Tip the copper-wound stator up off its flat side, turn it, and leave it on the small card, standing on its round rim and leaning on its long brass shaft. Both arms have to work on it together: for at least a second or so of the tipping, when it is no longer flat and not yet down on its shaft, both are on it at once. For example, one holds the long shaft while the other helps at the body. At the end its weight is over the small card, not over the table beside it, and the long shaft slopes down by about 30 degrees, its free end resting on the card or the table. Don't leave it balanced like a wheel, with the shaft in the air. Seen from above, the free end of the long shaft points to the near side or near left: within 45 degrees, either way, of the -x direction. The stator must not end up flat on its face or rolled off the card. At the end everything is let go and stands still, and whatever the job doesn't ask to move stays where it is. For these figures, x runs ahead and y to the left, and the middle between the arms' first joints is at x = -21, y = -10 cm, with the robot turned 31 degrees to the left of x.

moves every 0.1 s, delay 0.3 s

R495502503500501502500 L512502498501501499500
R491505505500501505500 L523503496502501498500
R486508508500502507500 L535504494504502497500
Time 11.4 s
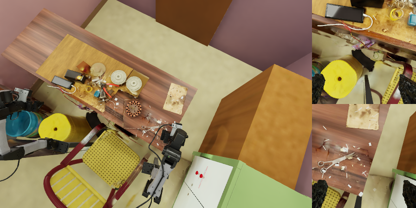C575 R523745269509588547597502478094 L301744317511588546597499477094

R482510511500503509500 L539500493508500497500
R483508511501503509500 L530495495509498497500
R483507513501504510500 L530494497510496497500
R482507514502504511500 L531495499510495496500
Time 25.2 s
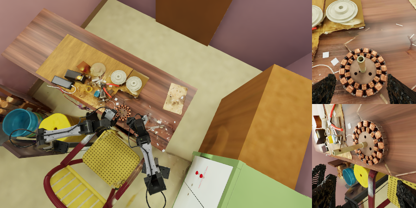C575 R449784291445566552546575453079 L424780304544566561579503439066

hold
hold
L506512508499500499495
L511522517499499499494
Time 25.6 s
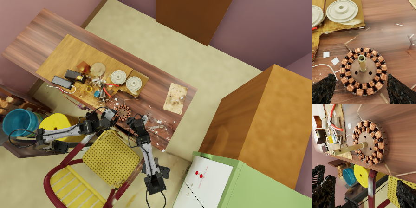C575 R449784292445566552546575453079 L423780304544566561579503439066

L512523517
L517531522499498498493
L523539523499499498494
L526540522499499498481
L526533521500499498483
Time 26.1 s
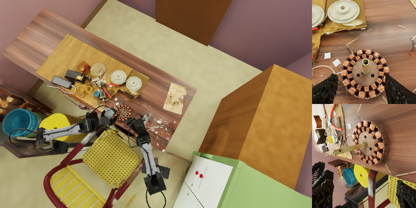C575 R449784292445566552546575453079 L423780306544566561580502440060

L523518516501500496460
L521506511501500495461
L516504509502500496478
L515504509502499496488
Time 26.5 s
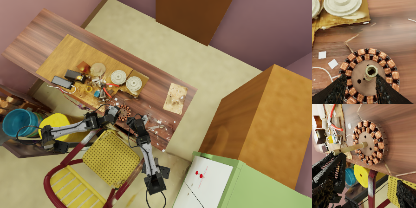C575 R449784292445566552546575453079 L425791312542569560581502441031

L515504510502499496488
L515504509502499496488
L515504510502499496490
L515504510502499496490
L515504510502499496490
L515504510502499496490
L512505512499499494490
L508504514496499491490
L502505516492499488490
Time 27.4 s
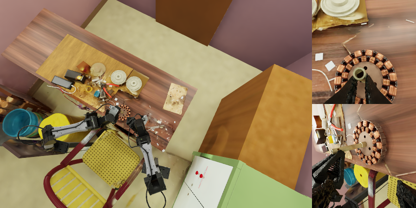C575 R449784292445566552546575453079 L426791312543568559580501440013

L497505518489499485490
R497501504 L491503519486498482490
R493503508 L486501519482498481490
R488506514 L484499518480499481490
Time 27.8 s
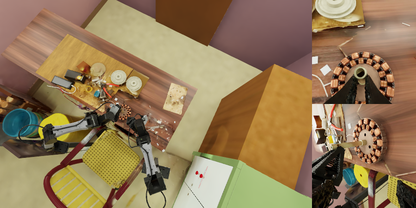C575 R449784292445566552546575453079 L428791314548568555579494439013

R483509519 L483497517480499481490
R480511523 L482499515479498480490
R480508524 L483499513479498481490
R482505523 L485501510481498484490
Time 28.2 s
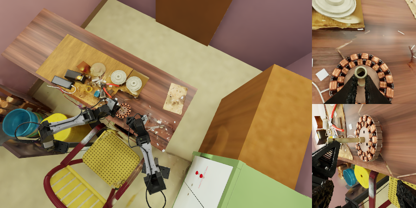C575 R448785293445565552546576453079 L425791320559567545576473441012

R484504521 L487502507483498487490
R486504518 L489503504485498489490
R488505515 L490503502487498490490
R489505513 L490503502488497491490
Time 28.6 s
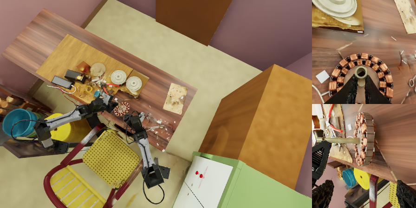C575 R443788298445566551546575453079 L421790325569563535570453446012

R491504511 L492503500489497493490
R490505511 L493504499489498494490
R490506511 L492504499489498494490
R489507512 L492504499489498493490
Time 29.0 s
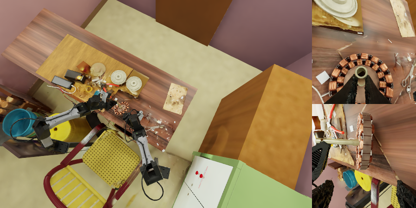C575 R441789300445566552546575453079 L419790328574560531567444450012

R491506510 L493504498490498494490
R493504509 L494504497491498496490
R494503507 L495504496492498497490
R494503507 L495504495493498497490
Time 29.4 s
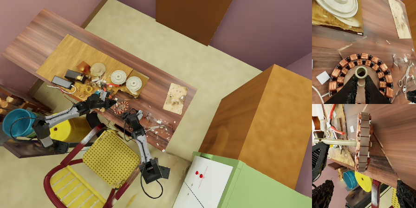C575 R440790302445565552546576453079 L418790329575559529565440453012

R494503506 L495504495493498497490
R494503506 L496504495493498497490
R494504506 L496504495493498497490
R494504506 L496504495493498497490
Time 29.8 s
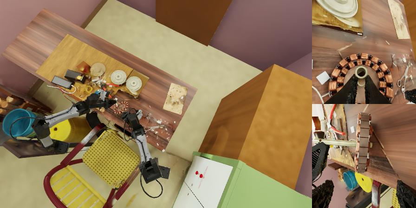C575 R440791302445565552546576453079 L418790329576558528564439453012

R494504506 L496504495493498498490
R495504506 L496504495493498498490
R495504506 L496504495493498498490
R496503504 L496504495493498498490
R496502503 L496504495493498498490
R496502503 L496504495493498498490
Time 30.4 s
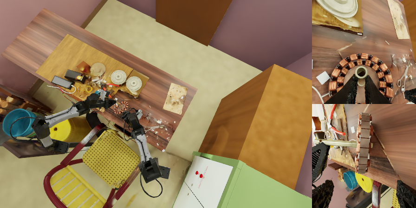C575 R439791303445565552546576453079 L418790329576558528564439453012

R496502503 L497504494494499499490
R497502504 L498503494495500500490
R497502504 L498504493496500500490
R497502503 L498503493496501500490
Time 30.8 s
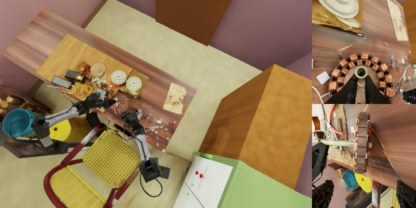C575 R439791303445565552546576453079 L417790330577557529563436456012

R498501502 L498504493496501500490
R498501502 L499503493496501501490
R498501502 L499503493496501501490
R498501502 L499504493496501501490
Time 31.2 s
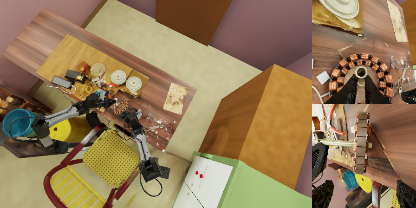C575 R439791303445565552546576453079 L417790330577556529563435457012

R498501502 L499503493496501501490
R499502502 L499503493496501501490
R499502501 L499503493496501501490
L499503493496501501490
L499503493496501501490
L499503493496501501490
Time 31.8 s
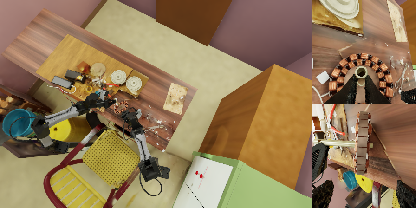C575 R438791304445565552546576453079 L417790330577556529563435457012

R495509511499501499494 L499503493497501501490
R489517522498502498494 L499503493497501501490
R490519522498502498500 L499503493497501501490
R489521521498502498492 L499503493497501501490
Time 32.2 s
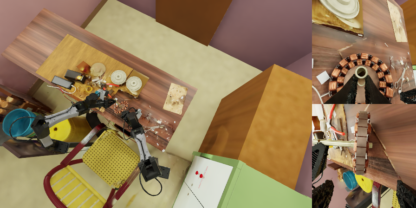C575 R438792304445566552546575453078 L417790330577556529563435458012

R489519521499502498492 L499503493497502501490
R487517522500502499483 L499503493498502501490
R489517518499502499486 L499503493498502501490
R495511509499502499460 L500503493498502501490
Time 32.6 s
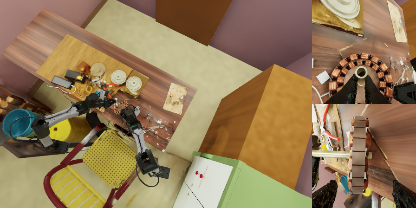C575 R435798310447568551547573451070 L417790330577556529563435458012

R498504505500502499460 L501503494498502501490
R500500501500501500464 L502503496498502501490
R503504499499501498476 L503503497498502502490
R502503500498500497477 L504503500497502500490
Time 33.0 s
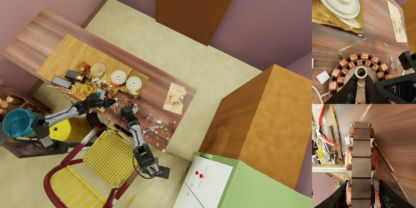C575 R430803316449569551547572450031 L417790330577556529563435458012

R501502501497500496477 L504503503496502499490
R500500502496500494490 L503503504495502497490
R499499502495500492490 L502503505495503496490
R499499503494500490490 L502503505494503494490
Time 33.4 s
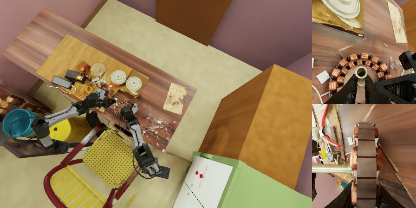C575 R430802317448568552546573449025 L417790330578556528563434459012

R499498504494500489490 L502503505494503493490
R499498504494499488490 L503503505494503491490
R499498504494499487490 L503503505495504490490
R500498503494499487490 L505503504495504489490
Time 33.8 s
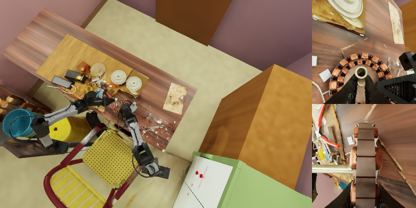C575 R428800318451573547548568444025 L414791332579556525561429466012

R501498503495499487490 L506502503496504490490
R502499502497499489490 L508501502498504491490
R503499502497498489490 L508501503498503491490
R502499502496498489490 L507501503497503490490
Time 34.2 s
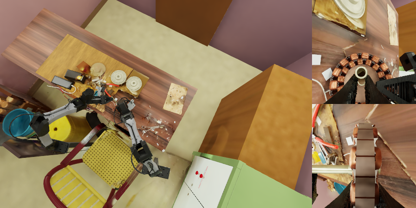C575 R426799320457580541553559439024 L411791335583552521556422473012

R502499503496498488490 L507501504497503490490
R502499502496498488490 L507501503497503490490
R504501501498499490490 L509500502499503492490
R505501499500499492490 L511499500501503493490
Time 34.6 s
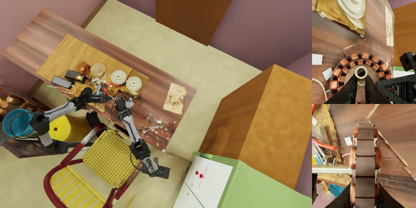C575 R425798322461585536556552436024 L409792337586549518552417478012

R506502499501499494490 L512498499503503495490
R506502499501498494490 L512498499503503495490
R506502499501498494490 L512498499503503495490
R506502499501498494490 L512498499503503495490
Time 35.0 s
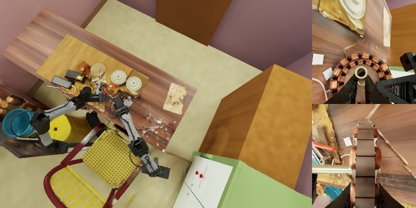C575 R424797322465588533558548434024 L408793337587546517549415482012

R506502498501498494490 L512498499503503495490
R506502499501499494490 L513498499503503495490
R506502499501499494490 L512498499503503495490
R506502498501498494490 L513498499503503495490
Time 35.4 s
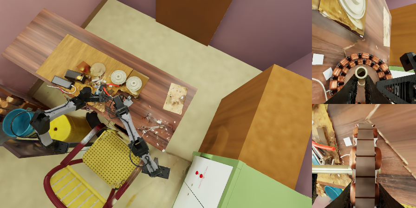C575 R424797322465588532558548434024 L408793337587546517549414482012

R506502499501498494490 L513498499503503495490
R506502498501498494490 L512497499503503495490
R506502498501498494490 L512498499503503495490
R503492504505498497490 L512498499503503495529
R499482509508498499490 L512498499503503495529
R498477511510499500490 L500489497505503496537
R497473513511499501490 L487483498507502498516
R497470514511500502490 L480481498507502499508
R498467515513501501490 L475465499509501498500
R498463516514503500490 L470451502511501498500
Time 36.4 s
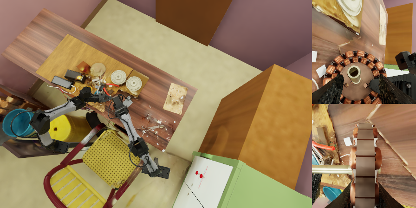C575 R423797322466588533560547435024 L409792336589544513545412486051

R498460517515504499490 L469451501511501499500
R500459517515506498490 L471456499510501500500
R501457518515507498490 L475467497509502502500
R503456519515507499490 L479477495507502503500
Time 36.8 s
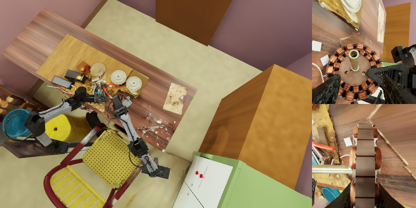C575 R423797322468588535561547436024 L402786334590542513543411487055

R504455519515507500490 L482482496507502504500
R505455519515507500490 L485483497507502503500
R504455519515507500490 L487482499508501503500
R505455519515507500490 L488481500509501502500
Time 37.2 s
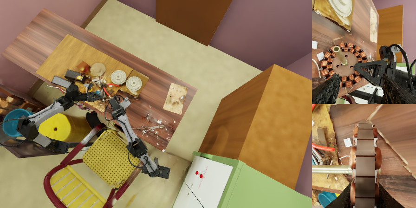C575 R422797322474589537562545436024 L395775334591540513542410485055

R505455520515507501490 L490480501510501501500
R505455520515507501490 L491478502510501501500
R504454520515507501490 L491478503510501501500
R504454520515506501490 L492479503510501501500
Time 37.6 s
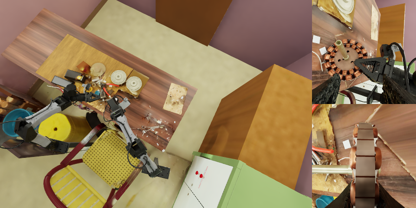C575 R422797321479590539562543435024 L392773332590542512543411487055

R505454521516507500490 L494479504511501500500
R506453521517508499490 L496479505512501500500
R506453521517508500490 L497479505512501500500
R505453521516507502490 L497480505512501500500
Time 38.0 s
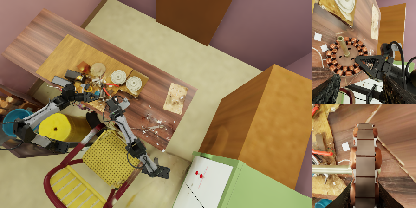C575 R423797321482590540562542433024 L391772332590543511544411489055

R504453521516505503490 L497479505512501500500
R504453521515505503490 L497479506512501500500
R503453521515505503490 L497479506512501500500
R504453521515505503490 L498478506513501499500
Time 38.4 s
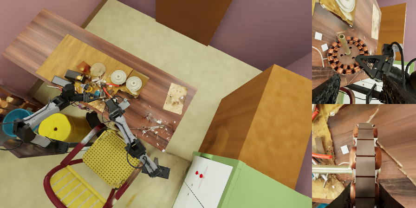C575 R423797321486590542561541432024 L390772331589543511544411489055

R504453521515504503490 L498478506513501499500
R504454521515504503490 L498478506513501499500
R503453521516504503490 L498477506513501499500
R503453521516504503490 L498477506513501499500
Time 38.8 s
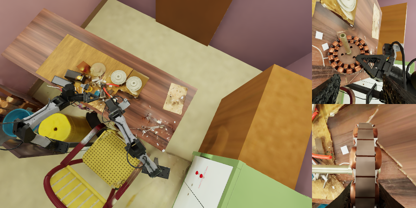C575 R423797321487590542561541432024 L390773331589544511545411489055

R504453521516504503490 L498477507513501499500
R504454521515504503490 L498477507513501499500
R504454521515504504490 L498478506513501499500
R504453521515504504490 L498478507513501499500
R503453521515504503490 L498478507513501499500
R502454520515504503490 L498478507513501499500
R502453520515504503490 L498478507513501499500
R504454521516504504490 L498478507513501499500
R504454521516504504490 L498479506512501499500
R504454521516504504490 L499484505510501500500
R503454521516504504490 L499493503506500501500
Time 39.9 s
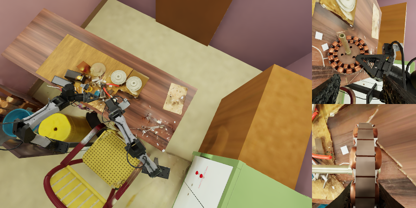C575 R423797321487590542561541432024 L390772331590543511544411487055

R503454521516504504490 L499500503503499501500
R501454519515503504490 L499503503
R499454519515503505490 L499503503
R498454519515502505490 L499503503
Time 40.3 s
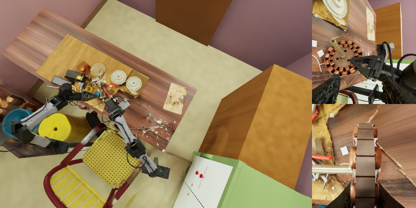C575 R424797321487590542561541432024 L390766332591540513542412479055

R498454518515502505490 L499503503
R498454519515502505490 L499503503
R498454519515502505490 L499503502
R499454519515502505490 L499503502
R498454519515502505490 L499503502
R498454519515502505490 L499503502
R498454519515502505490 L499503501
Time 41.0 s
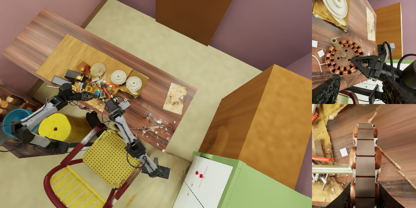C575 R424797322489590543561540432024 L390766332590540514542412479055

R498454519515502505490 L500503501
R498454519515502505490 L500502501
R497455518514502506490 L500502500
R495456517513501506490 L500502500
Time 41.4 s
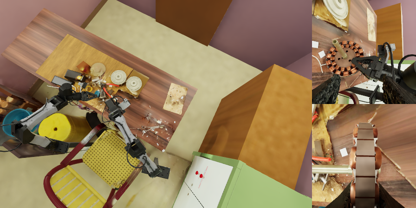C575 R424797322489590543561540432024 L390766333590541514543412479055

R494457515513501507490 L500502500
R494459514512501507490 L500502500
R495462513511501507490 L500502500
R495462512511500507490 L500502500
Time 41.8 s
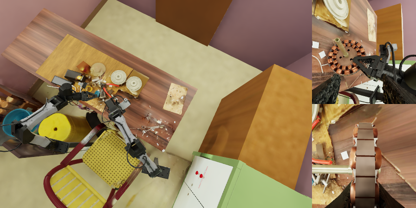C575 R425796323491589545561541432024 L390767333590541515543412479055

R494462512511500507490 L500502500
R494462512511500507490 L500502500
R494462512511500507490
R495462512511500507490 L500502500
R495462512511500507490
R495463512510501507490
R495464511510501506490
R495464510510500506490
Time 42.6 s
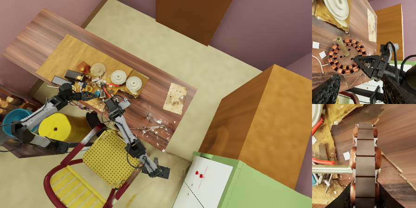C575 R425795323491588546561542432024 L390767333590541515543412479055

R496464510510500506490
R496464510510500506490
R495464510510500506490
R495464510510500506490
R496464510510501506490
R496464510510500506490
R495464510510500506490
R495464510510500506490
R500500500500500500490
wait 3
R499492503502500501490
R498485506504500502490
R499479507506501503490
R500473509507501503490
R503469509507501504490
R505465509508501504490
R507464508508500504490
R507463507508500504490
R505463506508500504490
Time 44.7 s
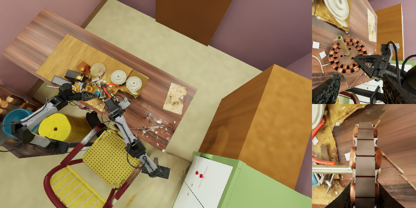C575 R425795324491588547560542432024 L390767333590541515543412479055

R502463504508499504490
R501463503508499504490
R500463503508499504490
R500463503508499504490
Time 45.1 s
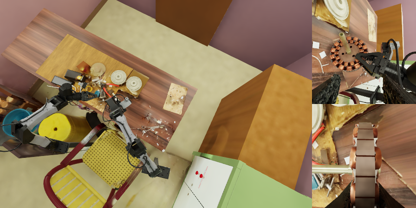C575 R427794325492588547559542432024 L390767333590541515543412479055

R500464503508499504490
R500464503508499504490
R500464503508499504490
R500464503508499504490
R500464503508499504490
R500466503507499504490
R499474503506499503490
R499486503504500502490
R499499504
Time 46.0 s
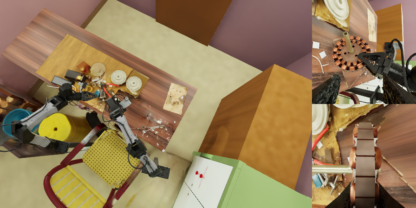C575 R427790325490587549559545433024 L390767333590541515543412479055

R499505504
R498505504
R498505504
R498505504
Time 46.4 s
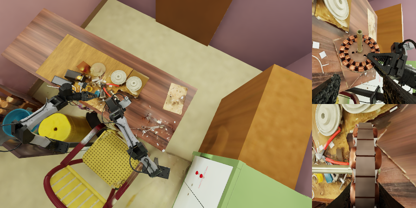C575 R427784325488584553559549435024 L390767333590541515543412479055

R498505504
R498505504
R498505504
R498505504
R498505504
R499505504
R499505503
R499505503
R499506502
R500506502
R499506502
R499506501
R500506502
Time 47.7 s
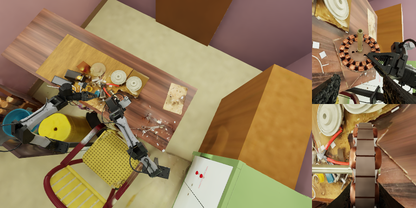C575 R427783326488584554558550436024 L390767333590541515543412479055

R500506502
R500506502
R500506502
R500506501
R499506501
R499506501
R499506501
R499506501
R499507501
R499506501
R499506501
R499507501
R499506501
R499507501
R499507501
R499506501
R499506501
R499507501
R509506502499496497490
R520505504498492493490
R532505506498488490490
R541504506498486487490
R545504504497483485490
R544501500496480485490
R530496495497481488490
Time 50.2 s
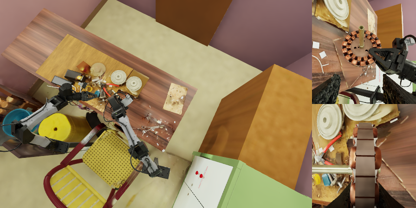C575 R431783328489584554563548439024 L390767333590541515543412479055

R528495492496480489490
R529495490495479488490
R522494487495480491490
R525493487495480490490
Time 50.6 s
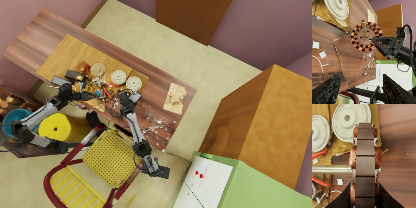C575 R450786335497585553577536447024 L390767333590541515543412479055

R531492488495479489490
R527491488495482491490
R531491489495482490490
R533492489495480489490
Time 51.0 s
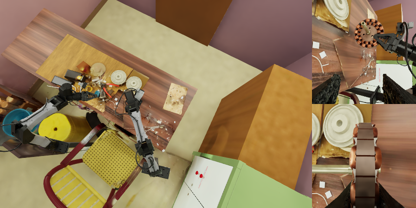C575 R457786336499586551587526458024 L390767333590541515543412479055

R524491488495482491490
R526491489496481491490
R528491491496479490490
R521491490496481492490
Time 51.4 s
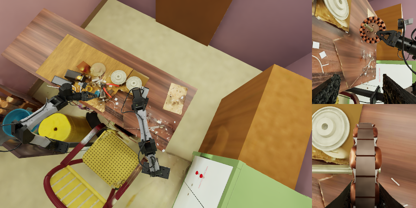C575 R471787338503587549595513472024 L390767333590541515543412479055

R525492491496481491490
R529492493496480490490
R521493492496482492490
R524494494496481491490
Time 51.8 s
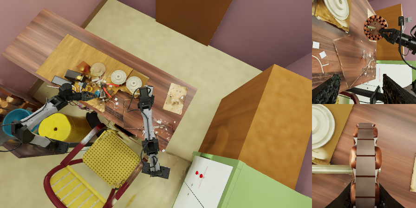C575 R483787340506587548599501486024 L390767333590541515543412479055

R527495497496480491490
R520495497497481492490
R523496500497481492490
R526498502497480491490
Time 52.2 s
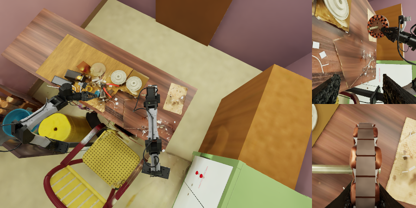C575 R494787341510587548599489499024 L390767333590541515543412479055

R519499503498481493490
R522501507498481492490
R524504510498479491490
R517505511499481493490
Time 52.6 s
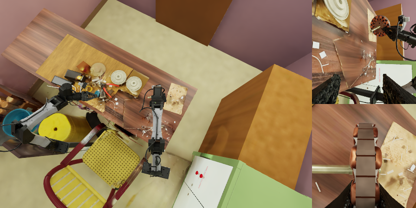C575 R506787340514587547596477514024 L390767333590541515543412479055

R521510514499480493490
R524518515498479492490
R518521515497481494490
R519524516498481494490
